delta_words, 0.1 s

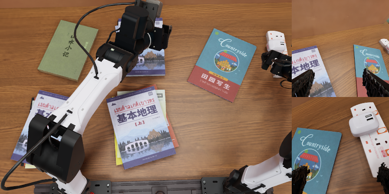R 460 782 403, -4 71 70, 95 26 -20, 89. L 41 645 447, 49 51 71, 87 -26 -42, 63. Camera 897, 0 95 32, 100 0 0

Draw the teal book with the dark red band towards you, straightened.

R left 27 up 7 near 6 tipaway 3 cw 5 tipleft 3 open 1 L right 57 down 25 away 22 tipnear 2 cw 5 tipright 2 close 1
